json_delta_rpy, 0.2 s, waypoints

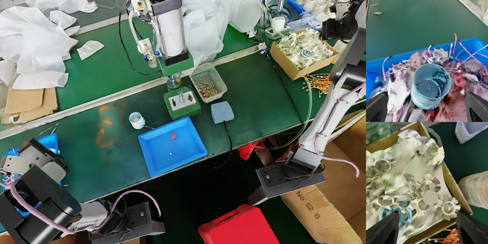R 415 -631 159, 46 -15 -87, -32 -95 0, 53. L 224 583 113, 18 87 -46, 98 -20 -1, 71. Camera -110 30 809, 46 -3 -89, -26 -96 -10

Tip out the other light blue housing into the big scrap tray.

{"right": {"position": {"x": 0.0, "y": 0.1, "z": -4.1}, "rotation": {"roll": 0.2, "pitch": 0.4, "yaw": 0.4}, "grip": 0.59}, "left": {"position": {"x": 4.7, "y": -17.6, "z": -0.8}, "rotation": {"roll": 0.0, "pitch": 0.0, "yaw": -2.7}, "grip": 0.81}}
